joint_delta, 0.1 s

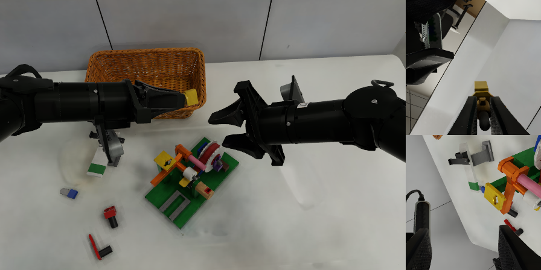R joints 22 80 -47 73 40 1, 285 -45 226, 33 78 -54, -36 -42 -83, 47. L joints -11 95 -58 -84 61 -101, 324 34 264, 19 -93 -31, 77 33 -54, 9. Camera -1 15 684, 52 -4 -85, -9 -100 0

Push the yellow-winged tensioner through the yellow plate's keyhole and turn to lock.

R454527467561588532501 L500501500499501500491
